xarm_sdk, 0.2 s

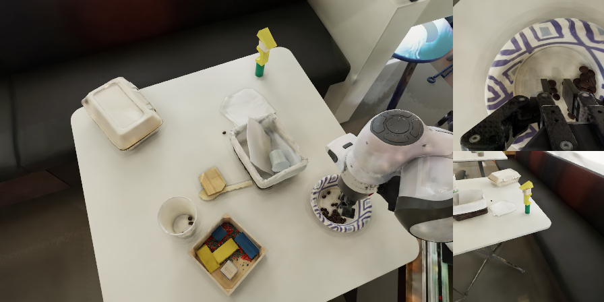R 301 5 28, -10 2 -99, 3 100 2, 21. Camera 518 292 755, 14 -43 -89, -96 -28 -1
arm.set_servo_cartesian([301.5, 4.6, 27.7, 178.9, -5.7, 178.6])
arm.set_gripper_position(202)

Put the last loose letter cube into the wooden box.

arm.set_servo_cartesian([304.6, 7.9, 28.7, 178.3, -5.6, 178.8])
arm.set_gripper_position(195)
